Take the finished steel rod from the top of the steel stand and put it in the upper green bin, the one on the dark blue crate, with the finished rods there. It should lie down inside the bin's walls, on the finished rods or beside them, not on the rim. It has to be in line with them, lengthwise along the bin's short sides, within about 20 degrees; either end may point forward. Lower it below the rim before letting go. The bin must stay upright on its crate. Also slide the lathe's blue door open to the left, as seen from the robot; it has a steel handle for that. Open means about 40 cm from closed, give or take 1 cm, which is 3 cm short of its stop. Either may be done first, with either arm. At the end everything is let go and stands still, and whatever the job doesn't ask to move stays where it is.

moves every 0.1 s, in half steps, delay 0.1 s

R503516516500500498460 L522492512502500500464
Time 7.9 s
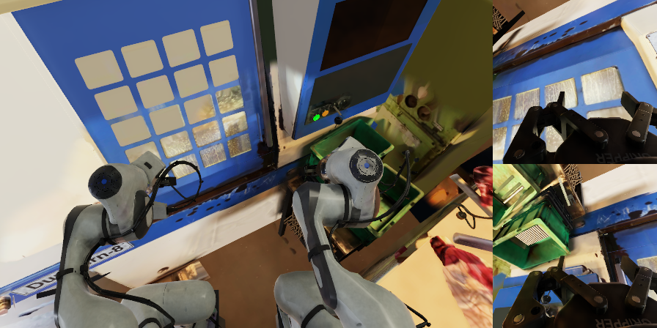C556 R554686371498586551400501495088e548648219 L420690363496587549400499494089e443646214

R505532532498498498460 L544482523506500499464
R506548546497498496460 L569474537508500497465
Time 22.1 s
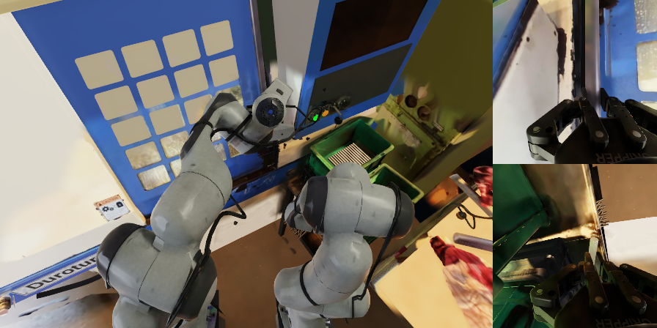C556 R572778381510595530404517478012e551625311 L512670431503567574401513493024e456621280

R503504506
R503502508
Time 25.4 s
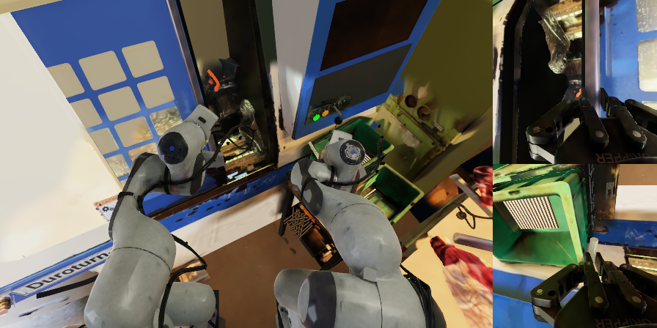C556 R569716401504586550409524465012e544622263 L460670407507565575401514497024e443626243

R580466517483498495490 L363502436497492505490
R586484530481496495490 L361502436497492505490
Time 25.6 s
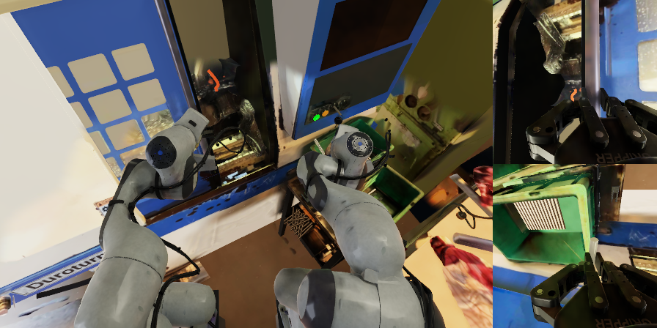C556 R574712402505588548410524465012e544622263 L454670404507565575401514497024e441627240

R590500540479496495490 L361502436496492503490
R587510546479494495490 L368502439496492503490
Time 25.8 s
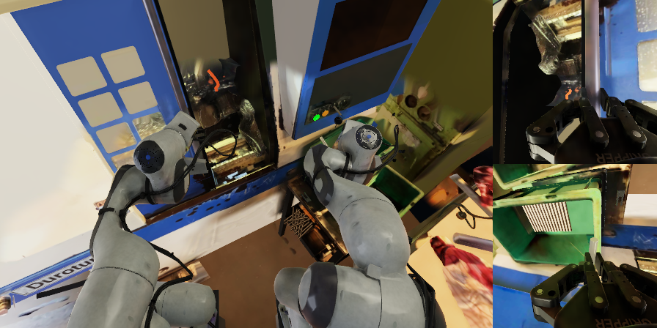C556 R580710403505589545410524463012e545621266 L447670401506566575401513497024e439629236

R588520550481494495490 L372502440496492503490
R586522550481492495490 L379502443498492502490
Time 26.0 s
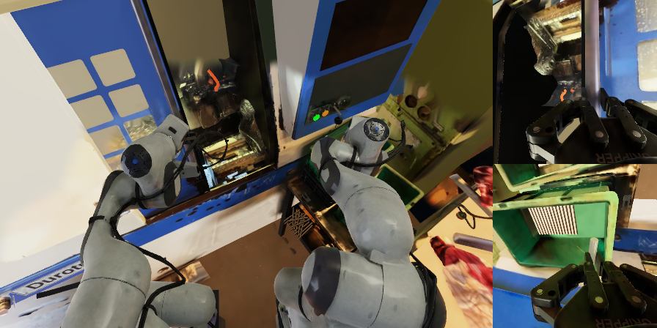C556 R587711406506590542411524462012e547620272 L441670398506566575401513496024e438631233

R579522547483492497490 L388502448498492502490
R557514535486494498490 L408502457498492502490
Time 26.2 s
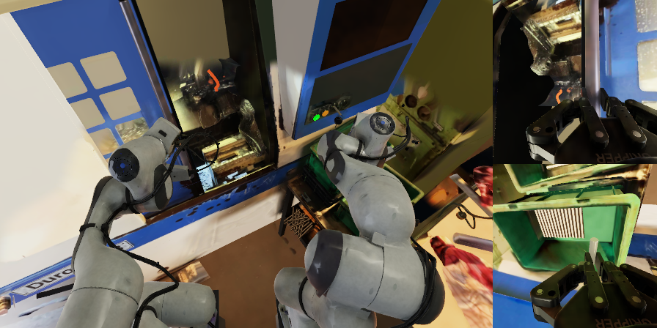C556 R593713409506592539412524459012e549620279 L436670395506566575401513497024e437633231

R546510531490494500490 L421502465498492502490
R535506525492494501490 L432502469499492504490
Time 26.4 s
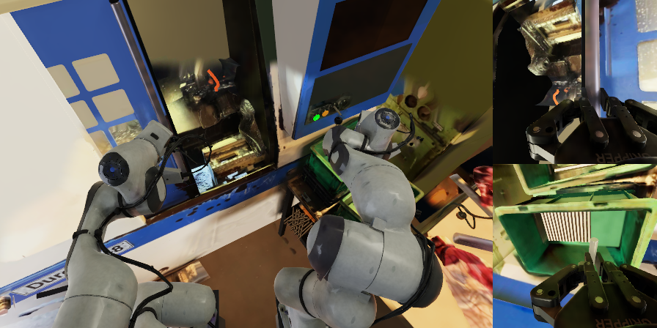C556 R598715412507593537413524458012e550620284 L432670393507566575401514497024e436634229

R530502519492494503490 L439502474497492505490
R525500518493494505490 L443502473497492505490
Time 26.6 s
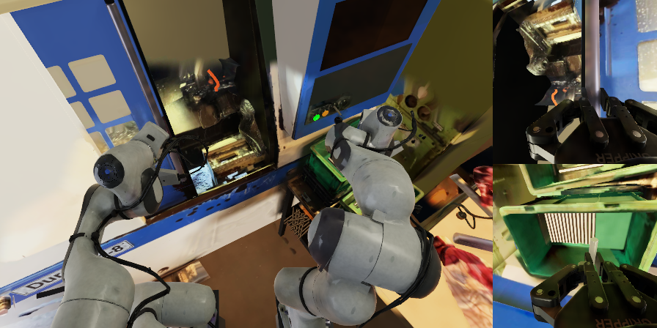C556 R602716413508593536413524456012e551620288 L430670393507566575401514497024e435634228

R521500517493496505490 L443502473497492505490
R515500516495496505490 L441502474497492505490
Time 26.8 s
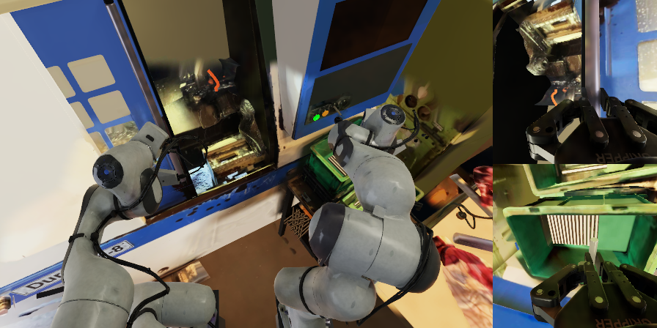C556 R604717414507593535414524455012e552620290 L430670392507566575401514497024e435634228

R511500514495496505490 L438502472497492505490
R510500512495496505490 L436502472497492505490
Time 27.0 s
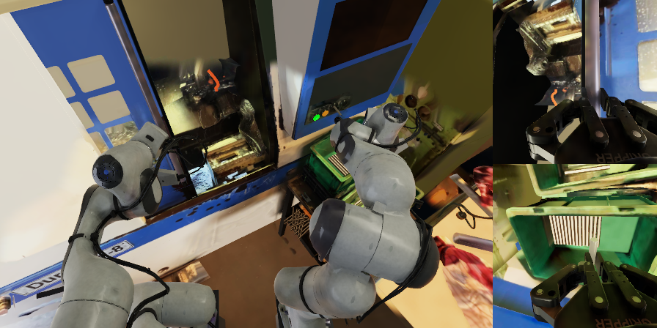C556 R606717415507594534414523454012e552621292 L429670392507566575401514497024e435635228

R510498510495498505490 L436502472497492505490
R510496510497498505490 L438502472497492505490
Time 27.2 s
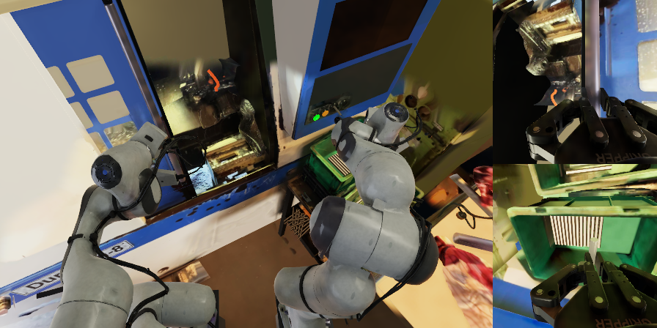C556 R607718416507594534415523453012e553621293 L429670392507566575401514497024e435635228

R503496508 L441502474497492505490
R499494506 L443502475497492505490
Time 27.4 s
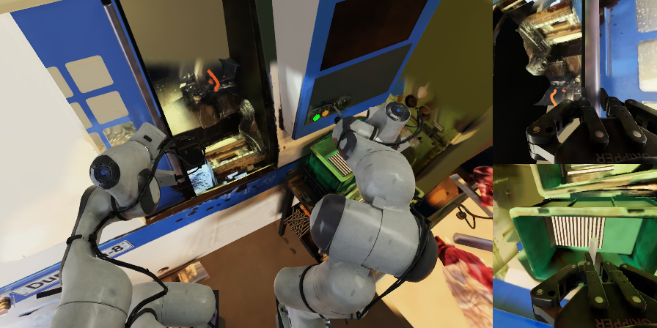C556 R608718416507594534415523453012e553621294 L428670392507566575401514497024e435635227

R494494503 L445502475497492505490
R494492503 L445502475497492505490
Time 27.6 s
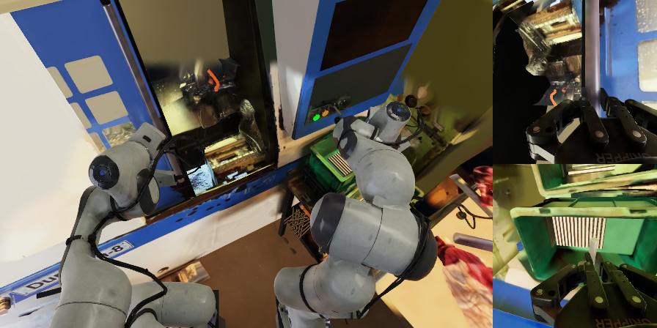C556 R609718417507594533415523453012e553621295 L428670392507566575401514497024e435635227

R494492503 L445502477499492504490
R494492503 L445502477499492504490
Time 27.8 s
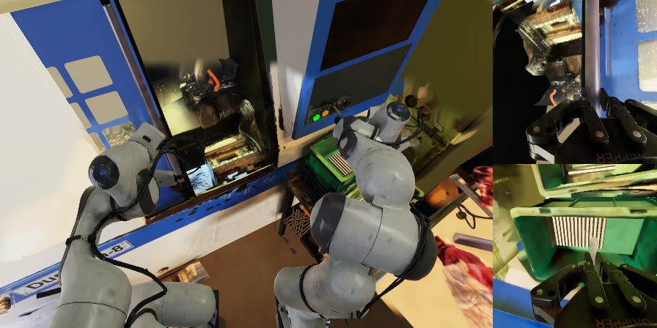C556 R608718417507594533415523453012e553621295 L428670392507566575401514497024e435635227

R494494503 L447502476499492504490
R496496503 L447502476497492505490
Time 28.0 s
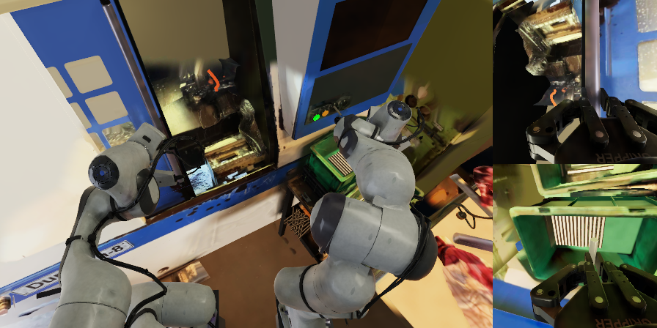C556 R608717417506594533415522453012e553621295 L428670392507566575401514497024e435635227

L447502476497492505490
L447502476497492505490
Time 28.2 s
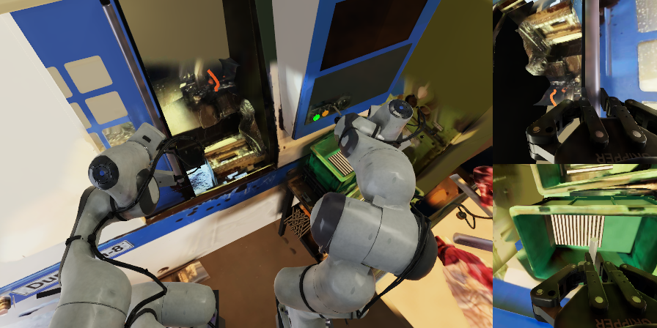C556 R608717417505594533414521453012e553621295 L428670392507566575401514497024e435635227

L447502476497492505490
L447502476497492505490
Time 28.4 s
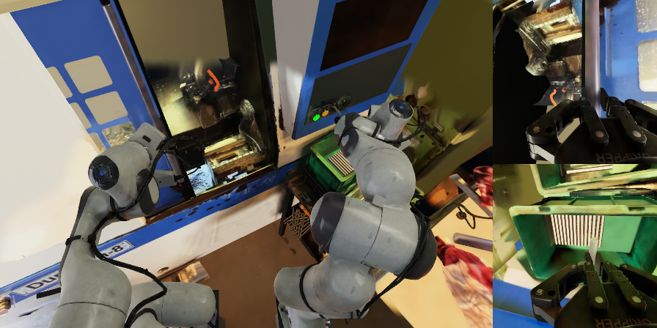C556 R608717417505594532414521453012e553621295 L428670392507566575401514497024e435635227

L447502476497492505490
L447502476497492505490
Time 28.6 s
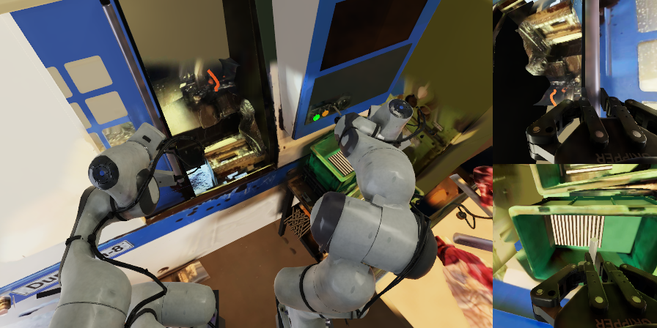C556 R608717417505595532414521453012e553621295 L428670392507566575401514497024e435635227

L447502476497492505490
L447502476497492505490
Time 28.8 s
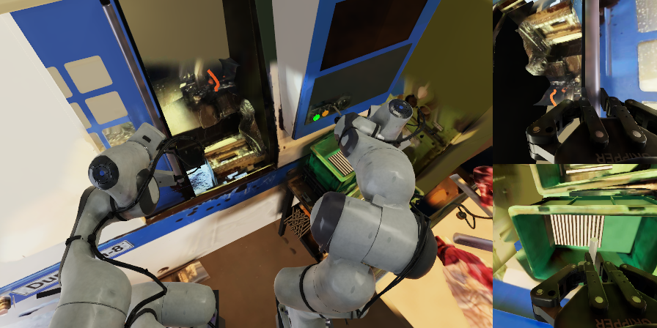C556 R608717417505595532414521452012e553621295 L428670392507566575401514497024e435635227

L447502476497492505490
R500530500495498497490 L441502474497492505490
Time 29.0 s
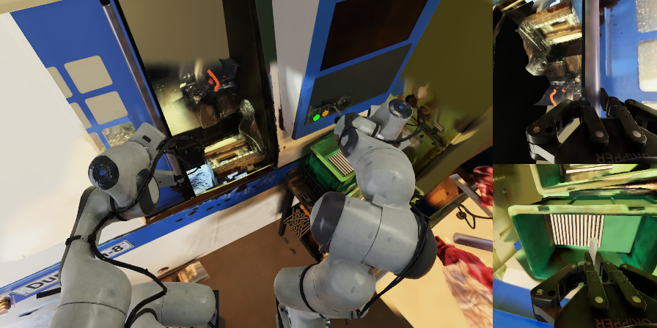C556 R608717417505595532415520452012e553621296 L428670392507566575401514497024e435635227

R498560500491498495490 L432502469497492505490
R498562500491498495490 L432502469497492505490
R500580502489496494490 L428502468499492504490
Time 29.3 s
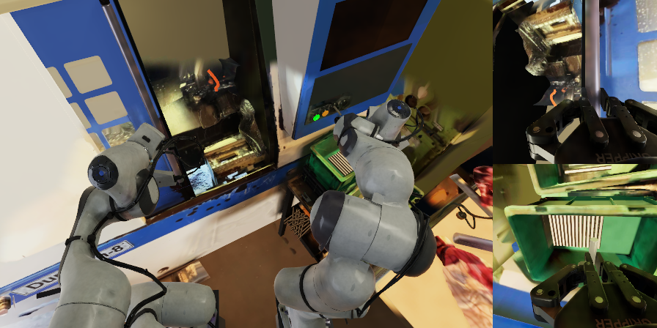C556 R607720417504595530415519451012e554622297 L427670391507566575401514497024e435635227

R505588503490496490490 L425502466499492504490
R507584503490496490490 L428502468499490504490
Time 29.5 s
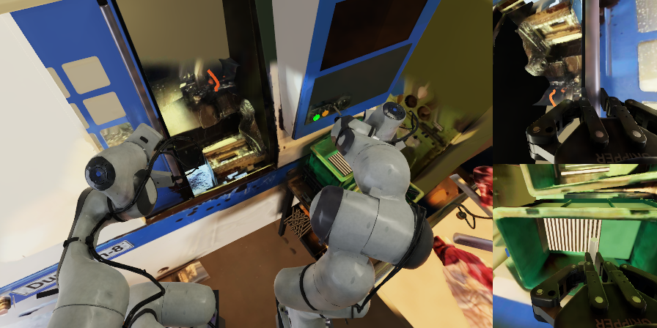C556 R607726417504596528415518450012e554622301 L426670391507566575401514497024e434636226

R506590501490494488490 L428502468499490504490
R504588499490494488490 L428502468497490507490
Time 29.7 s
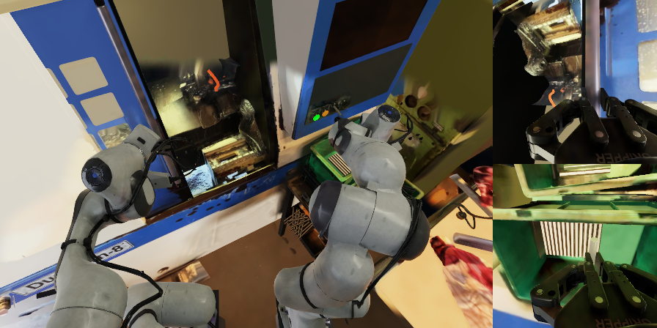C556 R607732418505597525416518449012e554624305 L425670390507566575401514497024e434636226

R504582499490494488490 L430502467497490507490
R502560500492496489490 L434502471497490507490
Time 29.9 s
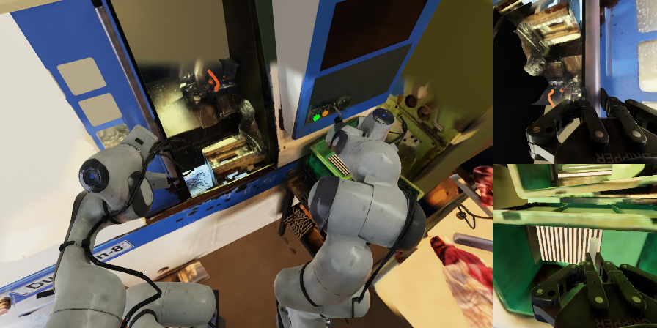C556 R607738418506597522417517448012e555625308 L424670390507566575401514497024e434636225

R502550500494496491490 L436502472497490507490
R502538500497498492490 L441502474497490507490
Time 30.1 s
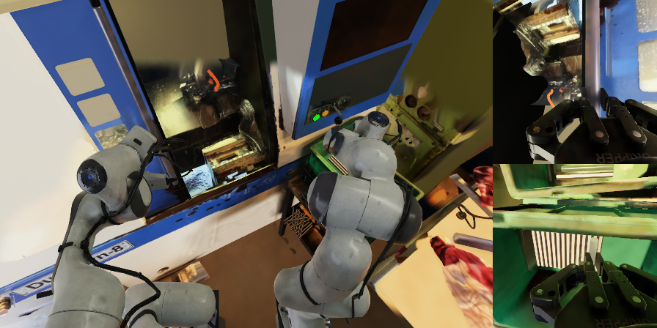C556 R607744418507598520418517446012e555626312 L423670389507566575401514497024e434637225

R504534501497498492490 L443502473497490507490
R504530501497498492490 L443502475497490507490
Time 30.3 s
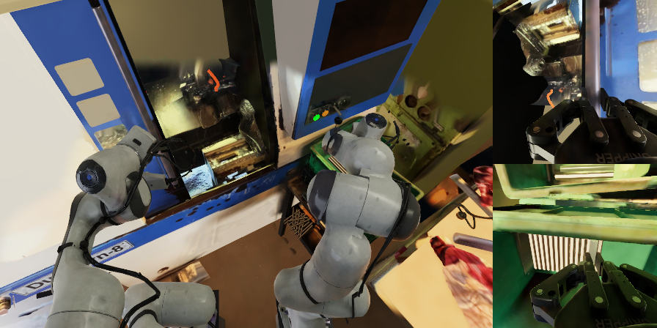C556 R607746418508598519418517445012e555627313 L423670389507566575401514497024e434637225

R504528501497498492490 L443502475497490507490
R503520504499500492490 L443502475497490507490
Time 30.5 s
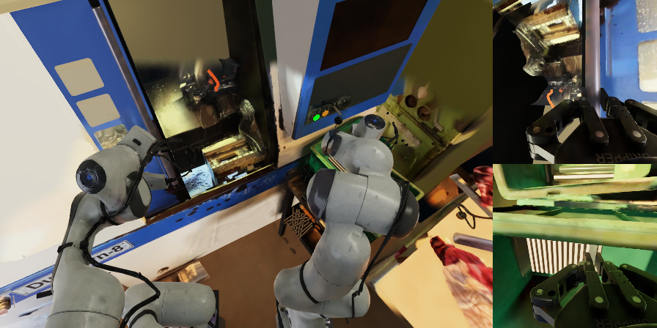C556 R607749417508598518418517445012e555627315 L423670389507566575401514497024e434637225

R503518506499500492490 L443502475497490507490
R503518506499500494490 L443502475497490507490
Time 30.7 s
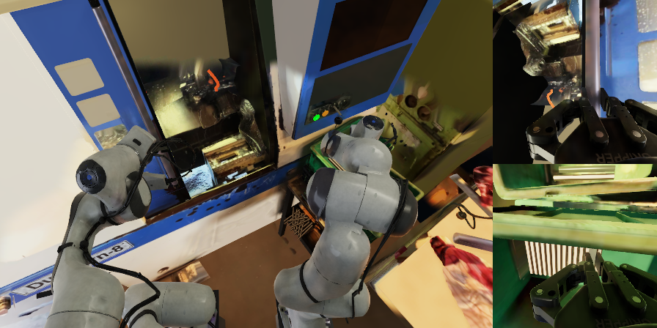C556 R607750417509598517419517444012e555628316 L423670389507566575401514497024e434637225

R503520504499500494490 L443502475497490507490
R503518504499500494490 L443502475497490507490
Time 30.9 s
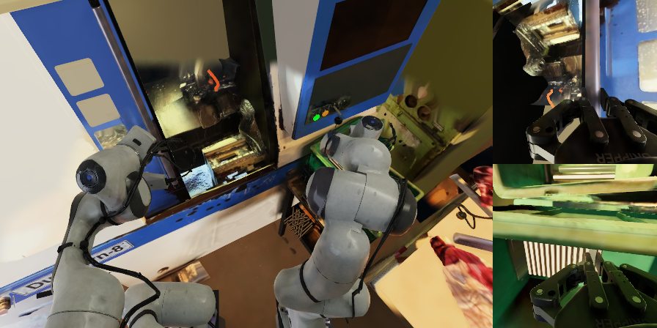C556 R607751417509598517419517444012e555628316 L423670389507566575401514497024e434637225

R503516504499500494490 L443502475497490507490
R503512506501500494490 L443502475497490507490
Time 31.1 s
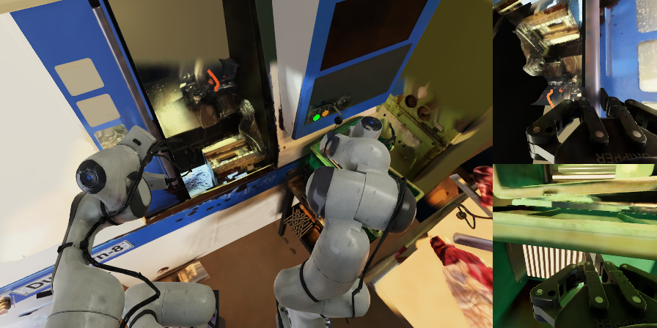C556 R607752417509598516419516444012e555629317 L423670389507566575401514497024e434637225

R503508506501500494490 L443502475497490507490
R503504504501502494490 L443502475497490507490
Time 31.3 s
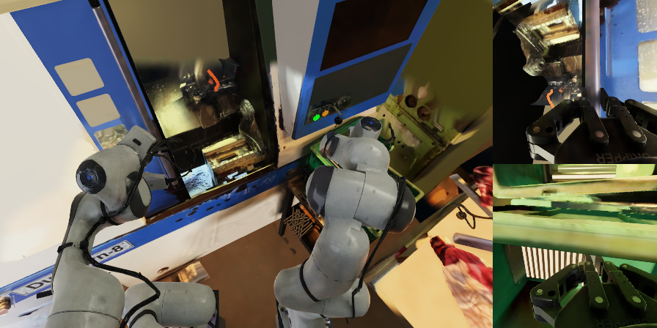C556 R607753417509598516419517444012e556629318 L423670389507566575401514497024e434637225

R503502504 L443502475497490507490
R503502504 L443502475497490507490
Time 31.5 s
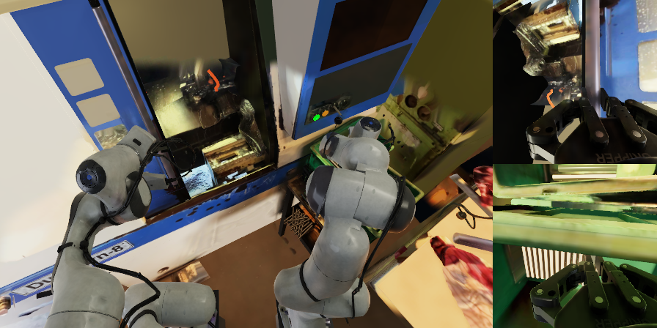C556 R607753418509598516419517443012e556629318 L423670389507566575401514497024e434637225

R503502504 L443502475497490507490
L443502475497490507490
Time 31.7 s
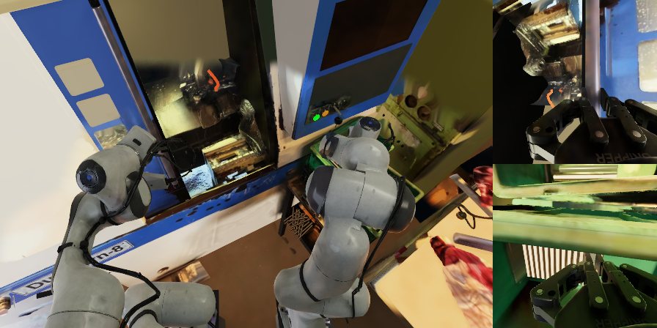C556 R607753418510598516419518444012e556629318 L423670389507566575401514497024e434637225

L443502475497490507490
R502504498 L443502475497490507490
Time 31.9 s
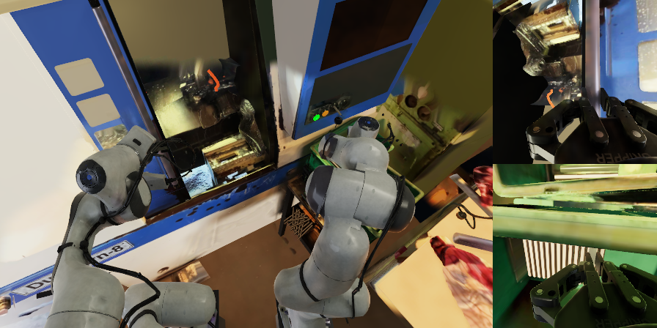C556 R607753418511598516419519444012e555629318 L423670389507566575401514497024e434637225

R501502496 L443502475497490507490
R503502495 L443502475497490507490
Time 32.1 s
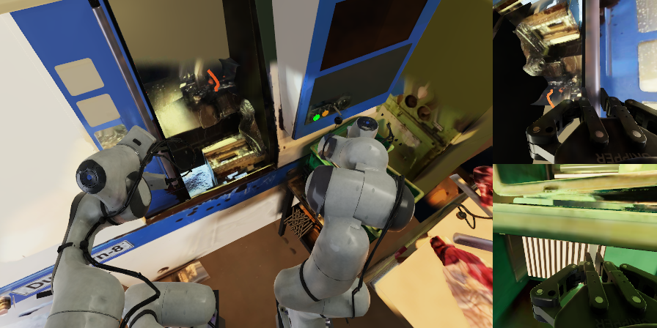C556 R607753419512598516419519444012e555629318 L423670389507566575401514497024e434637225

R503500493 L443502475497490507490
R503500493 L443502475497490507490
